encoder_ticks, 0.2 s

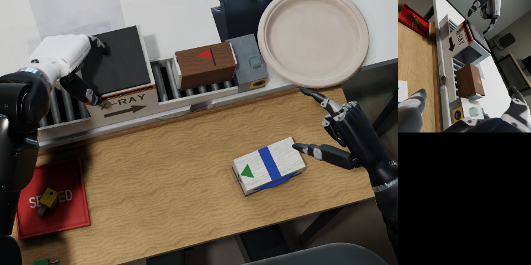R joints -9 -21 0 -13 -19 -8 6, 428 -140 165, 44 87 -22, 66 -14 74, 90, tips -22 59 177, -19 165 182, -23 86 125, -40 84 125, -57 84 117. L joints -62 34 -25 18 28 11 -57, 560 164 169, -13 -53 -84, 97 -25 1, 77, tips 21 77 170, 21 170 173, 26 105 118, 46 107 114, 62 108 107. Camera 123 74 1121, 31 -5 -95, -17 -99 0
1947,1810,2048,1900,1834,1958,2111,90,-22,59,177,-19,165,182,-23,86,125,-40,84,125,-57,84,117,1338,2430,1765,2258,2362,2177,1400,77,21,77,170,21,170,173,26,105,118,46,107,114,62,108,107

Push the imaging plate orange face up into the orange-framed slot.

1947,1810,2048,1900,1834,1958,2111,90,-22,59,177,-19,165,182,-23,86,125,-40,84,125,-57,84,117,1354,2425,1760,2266,2363,2167,1416,74,21,77,170,21,170,173,26,105,118,46,107,114,62,108,107
